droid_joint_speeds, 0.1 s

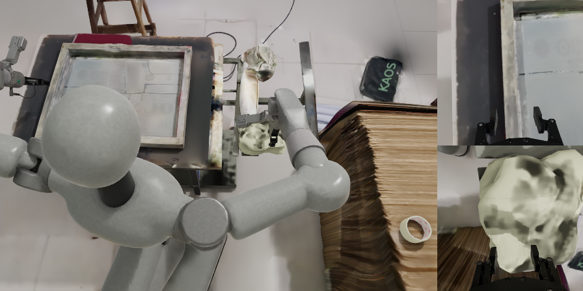R joints 92 48 -119 -79 12 8 61, 467 -291 54, 4 1 -100, 93 35 4, 48. L joints -16 114 55 -96 -114 25 -1, 322 611 145, 45 15 -88, 31 -95 0, 53. Camera -110 -293 1227, 37 14 -92, 36 -93 0

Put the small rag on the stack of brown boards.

[-0.10, -0.04, -0.01, 0.06, -0.01, -0.01, -0.09, 0.33, 0.00, 0.00, 0.00, 0.00, 0.00, 0.00, 0.00, 0.25]
